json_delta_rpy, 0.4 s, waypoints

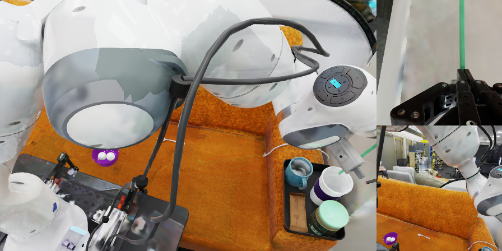R 426 -711 559, 43 -62 -66, 83 56 2, 4. Camera -74 -383 1065, 57 20 -79, 33 -94 0

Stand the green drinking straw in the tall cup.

{"arm": {"position": {"x": 16.0, "y": -15.8, "z": -126.8}, "rotation": {"roll": -1.4, "pitch": -0.3, "yaw": 1.2}, "grip": 0.00}}
